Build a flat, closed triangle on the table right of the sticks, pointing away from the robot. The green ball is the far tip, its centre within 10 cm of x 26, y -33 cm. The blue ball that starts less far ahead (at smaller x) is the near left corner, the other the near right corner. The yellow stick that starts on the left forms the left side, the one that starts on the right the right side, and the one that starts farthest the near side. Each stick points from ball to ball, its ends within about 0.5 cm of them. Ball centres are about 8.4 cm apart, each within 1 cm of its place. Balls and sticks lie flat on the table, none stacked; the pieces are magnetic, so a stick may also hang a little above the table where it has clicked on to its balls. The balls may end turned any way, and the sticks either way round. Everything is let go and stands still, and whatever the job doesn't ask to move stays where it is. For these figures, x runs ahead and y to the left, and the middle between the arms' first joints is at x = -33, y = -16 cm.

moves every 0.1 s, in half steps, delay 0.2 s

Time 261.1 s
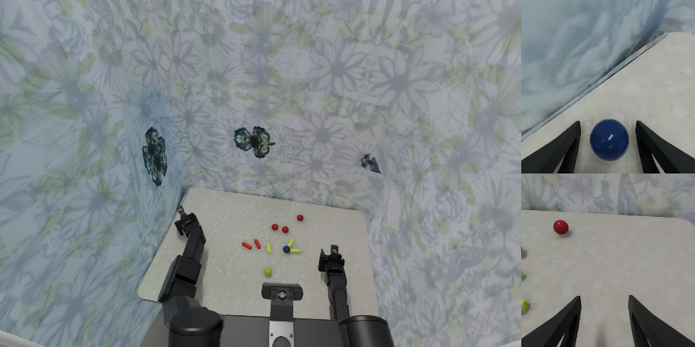C547 R577775389504539592600500495044e582769268 L403786436450555567580501560052e420742332

L500508497
L495508496499498502476
L495508496499498502476
L496508495497498500488
L494508495497498500495
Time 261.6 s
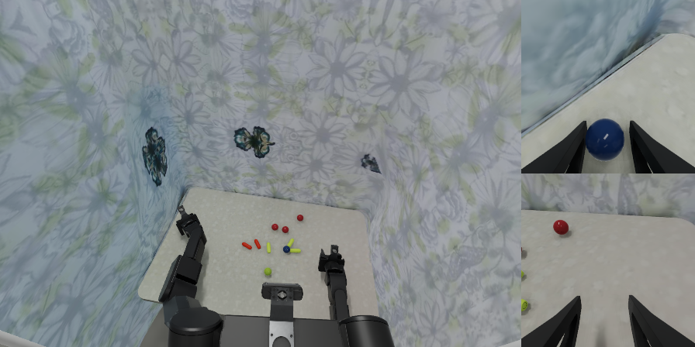C547 R577775389504539592600500495044e582769268 L404786437450554568581500559036e420743333

L495508496497500500495
L494506495499500502495
L492500497499498502505
L492496497
L494486498
L496476499
L500452500
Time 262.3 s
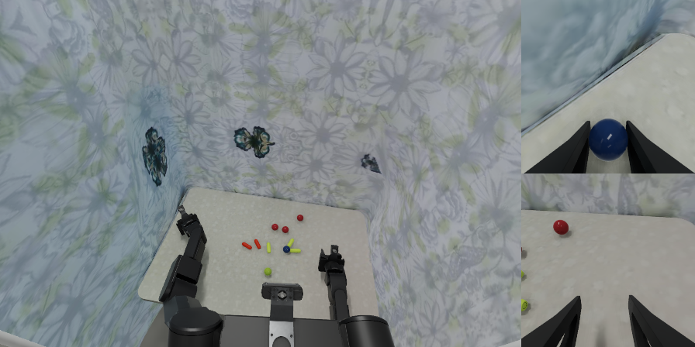C547 R577775389504539592600500495044e582769268 L404786437450555567580500560033e420742333

L503426502503506502500
L540418493503522502500
L580428481500536503500
L630460469499550502500
L647490456496554502500
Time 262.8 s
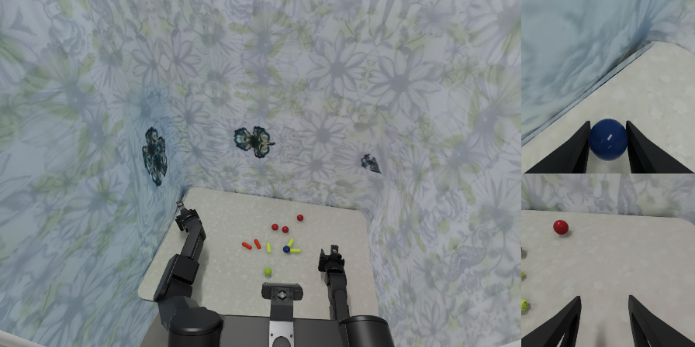C547 R577775389504539592600500495044e582769268 L408775436455558568583499556033e417741331

L648498452494552501500
L642490453494550501500e496516472
L641486454496550502500e502514481
L646494451494550498500
L650498449492552501500
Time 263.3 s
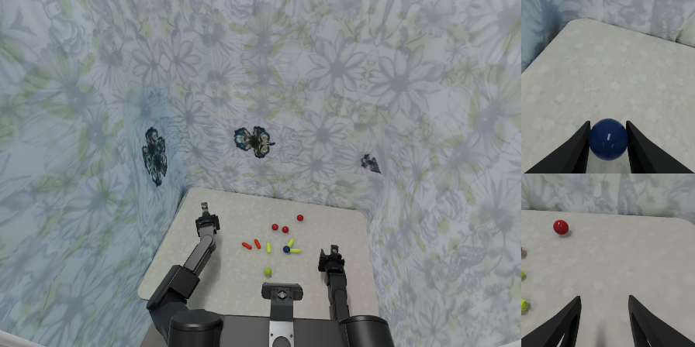C547 R577775389504539592600500495044e582769268 L442771428486563577598500517033e413743325

L650496449493550502500
L653494451494550501500
L661490452494552498500
L658480458496552499500
L652476460496550502500e550506536
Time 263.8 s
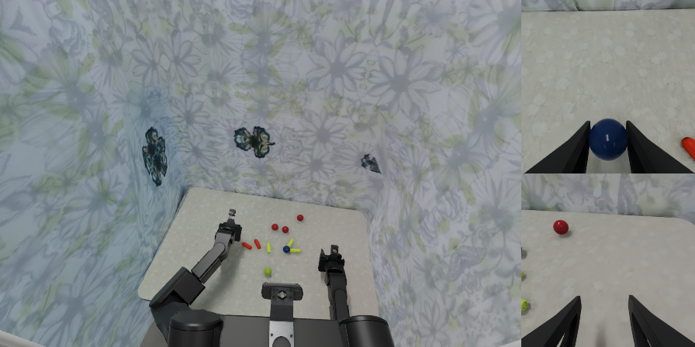C547 R577775389504539592600500495044e582769268 L475774417516570569597501476033e416744327

L653482456494550501500e559508538
L653486456496548502500
L646490458496548505500
L642494460494548505500
L640498459494548508500
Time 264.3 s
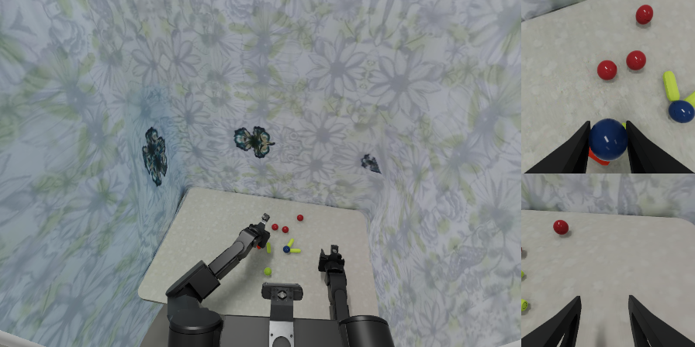C547 R577775389504539592600500495044e582769268 L508771407539574554581500441033e427745335

L639500460495546509500
L633502461494544508500e596480546
L628504462495544509500e600478541
L596524473495532506500
L567540486498522506500
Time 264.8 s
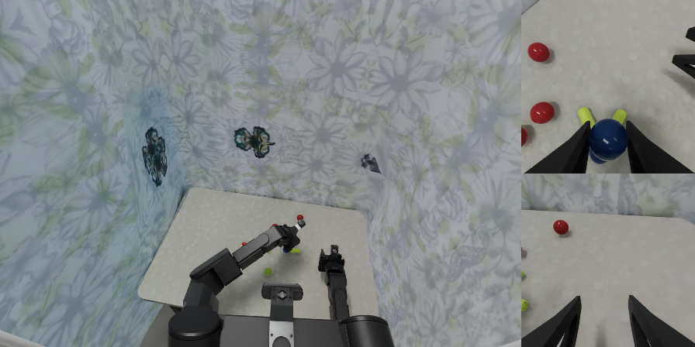C547 R577775389504539592600500495044e582769268 L546769396554579529546500411033e448740349

L520552497497510508500
L496552502498502506500
L493534502
L494528498
L495522494
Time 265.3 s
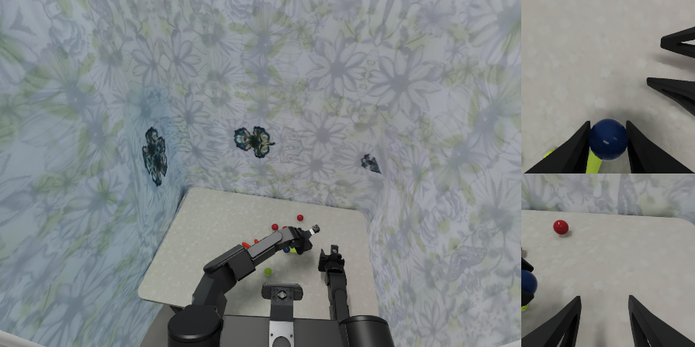C547 R577775389504539592600500495044e582769268 L558776395556580520534499406033e460738352

L495516494
L498512493
L498510493
L497512490
L499510492
L499506494
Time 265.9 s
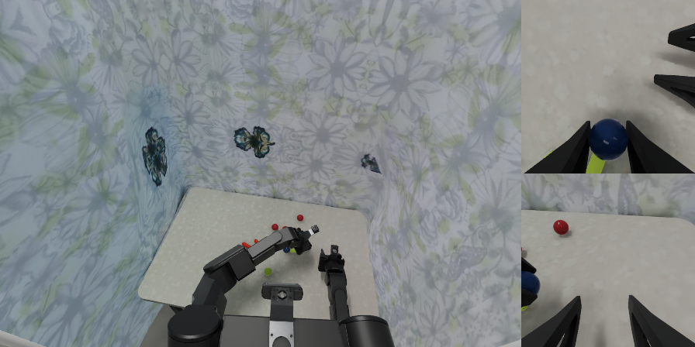C547 R577775389504539592600500495044e582769268 L557778395556581520535499406033e460738352

L498504496
L498504496
L500502497
L500502497
L500502497
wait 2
L501524496
L500544493
L495552494
L491546498
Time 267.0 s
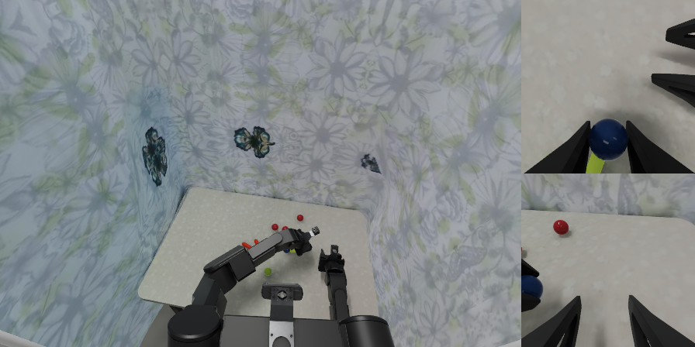C547 R577775389504539592600500495044e582769268 L558780394556580521533501406033e460738352

L495526506
L498516506
L500512503
L502508501
L502506501
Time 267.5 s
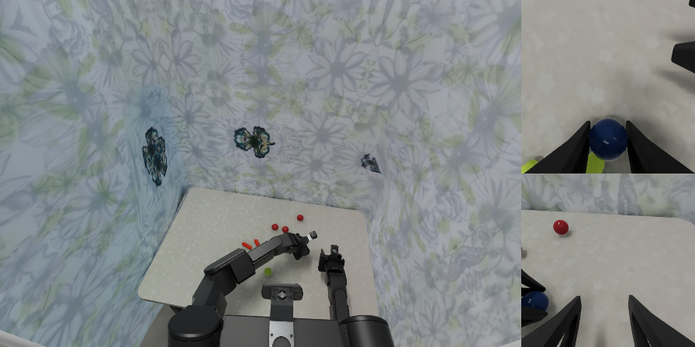C547 R577775389504539592600500495044e582769268 L556787394555581520534500406033e460740351

L502506501
L502506501
L502506501
L500506500
L499506502
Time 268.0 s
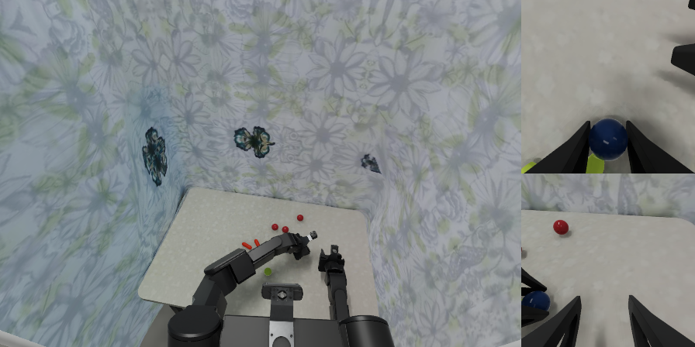C547 R577775389504539592600500495044e582769268 L557787394556580520533500406033e460740351

L499506502
L499506502
L492508501
L483512502
L483514502
L488514499
L488514499
L488514499
L488514499
L488514499
L488514499
L490512500
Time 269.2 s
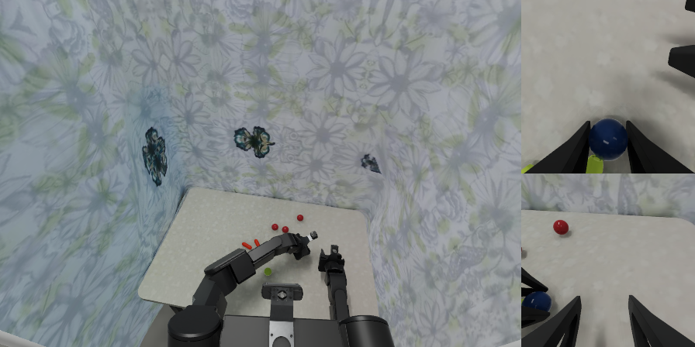C547 R577775389504539592600500495044e582769268 L557787394557580520533500405033e460740351

L488512499
L490512500
L497510498
L504510498
L503504500
L502500501
L496500505
L498496506
L498496506
L501496506
L501494506
L501494506
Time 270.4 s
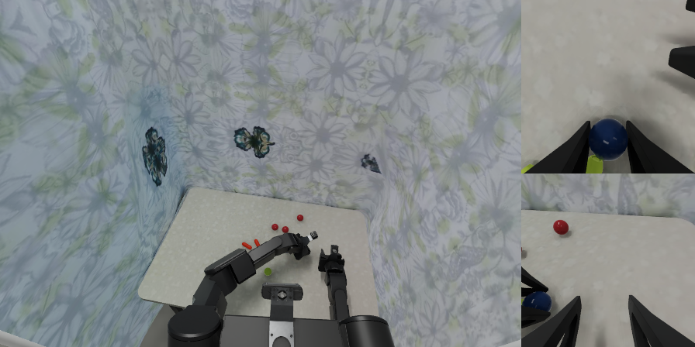C547 R577775389504539592600500495044e582769268 L557787394556580520533500406033e460740351

L501494506
L501494506
L501494506
L501494506
L494500505
L485504503
L485508503
L485510503
L485510503
L485510503
L485510503
L485510503
